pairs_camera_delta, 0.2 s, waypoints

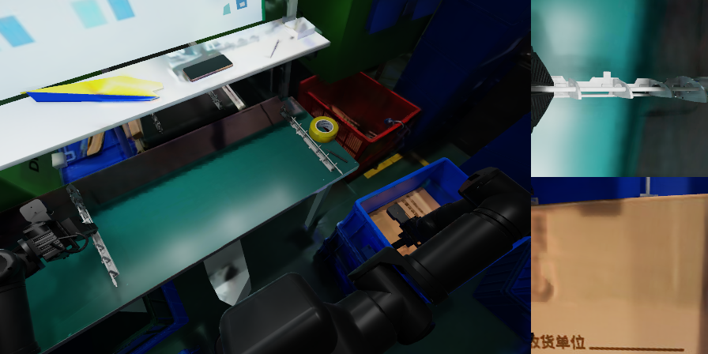R 595 291 997, 22 46 86, 88 -48 3, 108. L -606 189 788, -29 21 93, 74 -57 36, 5. Camera 864, 0 -52 -85

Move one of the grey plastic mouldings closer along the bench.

R: position x=-25 y=-56 z=-36 rotation rx=-4.2 ry=+2.3 rz=-0.8 grip=-1 | L: position x=+60 y=-29 z=+10 rotation rx=-2.3 ry=+4.1 rz=+3.9 grip=-5
